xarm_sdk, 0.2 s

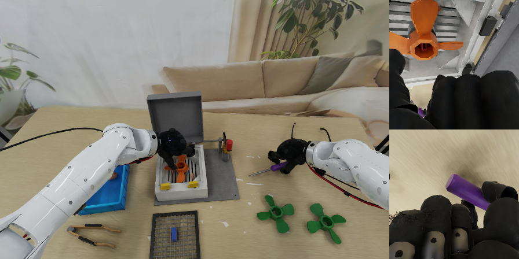R 516 -293 46, -13 29 -95, -97 -25 5, 17, tips -9 -118 220, -9 -153 193, -1 -115 125, 6 -114 112, 16 -123 108. L 512 68 105, -16 -16 -97, 72 -70 0, 51, tips -22 112 210, -4 173 199, 0 121 121, 2 119 99, 18 123 95. Camera 87 -23 721, 68 5 -74, 1 -100 -5
right.set_servo_cartesian([515.6, -292.9, 45.9, 176.8, 18.3, -76.3])
right.set_gripper_position(155)
right.move_thumb(-9.1, -118.1, 220.5)
right.move_index(-9.2, -153.0, 192.7)
right.move_middle(-1.3, -115.2, 124.8)
right.move_ring(6.1, -114.2, 111.6)
right.move_little(15.5, -123.2, 108.5)
left.set_servo_cartesian([512.2, 68.4, 104.8, -179.9, 13.1, 45.9])
left.set_gripper_position(437)
left.move_thumb(-22.0, 111.5, 210.4)
left.move_index(-4.2, 173.4, 199.2)
left.move_middle(-0.2, 121.4, 120.8)
left.move_ring(1.9, 118.6, 98.9)
left.move_little(18.5, 122.6, 95.4)

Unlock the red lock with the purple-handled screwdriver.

right.set_servo_cartesian([515.2, -295.8, 23.0, 175.6, 18.3, -77.5])
right.set_gripper_position(20)
right.move_thumb(-9.6, -118.2, 220.5)
right.move_index(-9.3, -153.2, 192.8)
right.move_ring(6.1, -114.2, 111.5)
left.set_servo_cartesian([511.9, 68.8, 104.6, -179.8, 13.1, 45.9])
left.set_gripper_position(442)
